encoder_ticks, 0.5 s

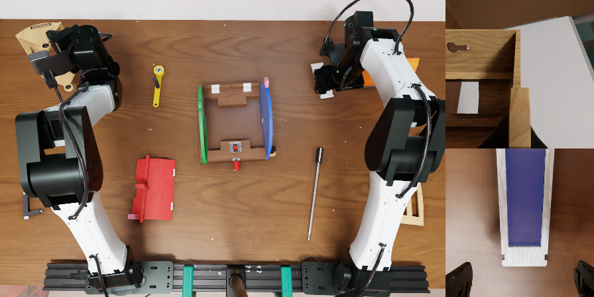R joints -1 138 115 -60 -2 -12, 501 -266 38, 15 3 -99, 17 -99 0, 72. L joints 6 124 77 42 -47 -83, 546 446 200, 58 82 -4, 19 -8 98, 3. Camera 63 34 786, 32 0 -95, 1 -100 0
2031,3614,3361,1370,2025,1910,72,2118,3459,2919,2527,1509,1107,3

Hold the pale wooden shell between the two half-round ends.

2031,3614,3362,1370,2026,1910,72,2088,3525,2890,2625,1422,978,0
